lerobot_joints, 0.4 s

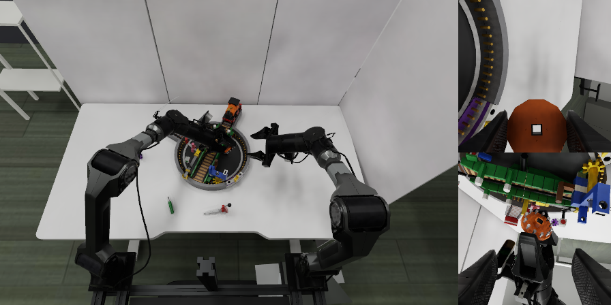R joints 3 94 -61 62 54 68, 353 -129 200, 30 73 -61, -95 24 -18, 61. L joints -24 124 -94 -64 59 11, 384 -49 146, -5 -83 -55, 3 -55 83, 45. Camera -106 -36 939, 51 -2 -86, 1 -100 3
{"right_j1.pos": 3.4, "right_j2.pos": 94.3, "right_j3.pos": -61.3, "right_j4.pos": 61.8, "right_j5.pos": 54.4, "right_j6.pos": 68.1, "right_grip.pos": 62, "left_j1.pos": -24.2, "left_j2.pos": 124.5, "left_j3.pos": -94.0, "left_j4.pos": -64.0, "left_j5.pos": 58.5, "left_j6.pos": 10.8, "left_grip.pos": 46}

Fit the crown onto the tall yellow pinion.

{"right_j1.pos": 2.9, "right_j2.pos": 99.7, "right_j3.pos": -60.4, "right_j4.pos": 71.1, "right_j5.pos": 57.1, "right_j6.pos": 78.1, "right_grip.pos": 62, "left_j1.pos": -24.2, "left_j2.pos": 124.5, "left_j3.pos": -94.0, "left_j4.pos": -64.0, "left_j5.pos": 58.5, "left_j6.pos": 10.8, "left_grip.pos": 0}
